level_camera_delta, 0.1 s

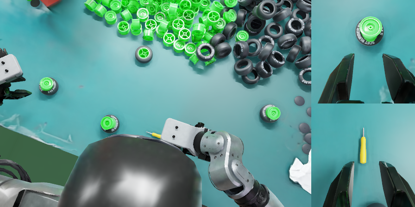R 42 670 63, -55 81 19, 33 1 94, 30. L -332 656 189, 42 89 20, 46 -1 -89, 35. Camera 723, 0 98 22, 100 0 0

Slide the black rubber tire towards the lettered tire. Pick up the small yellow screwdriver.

R502503497499501499499 L500500500500500500499
